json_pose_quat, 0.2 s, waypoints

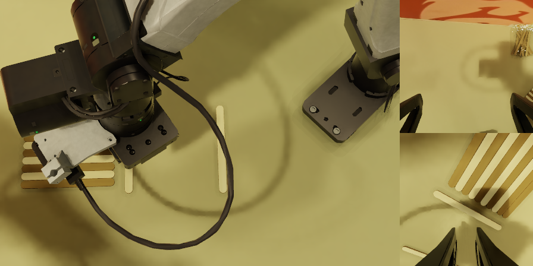R 135 -24 52, 3 6 -100, 99 -15 2, 22. L 275 355 309, 48 0 -88, 1 -100 1, 98. Camera -88 74 737, 24 -22 -94, -69 -72 0
{"right": {"position": [0.135, -0.024, 0.052], "rotation": [0.011, -0.759, -0.651, -0.030], "gripper": 0.022}, "left": {"position": [0.275, 0.355, 0.309], "rotation": [0.001, 0.969, 0.007, 0.246], "gripper": 0.098}}

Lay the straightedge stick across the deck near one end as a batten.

{"right": {"position": [0.136, -0.023, 0.048], "rotation": [0.002, -0.663, -0.748, -0.033], "gripper": 0.021}, "left": {"rotation": [0.001, 0.969, 0.007, 0.247]}}
